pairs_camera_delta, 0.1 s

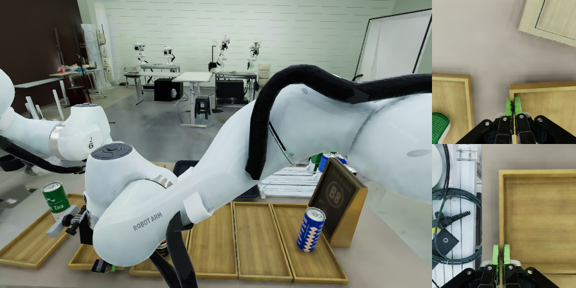R -269 310 514, -22 87 43, 0 -44 90, 6. L -383 198 733, -2 89 45, 100 2 1, 6. Camera 558, 2 -90 -44

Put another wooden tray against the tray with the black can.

R: position x=+8 y=+4 z=+1 rotation rx=+0.0 ry=+1.6 rz=+0.9 grip=-6 | L: position x=+15 y=+5 z=+4 rotation rx=-0.4 ry=+1.2 rz=+0.6 grip=-6
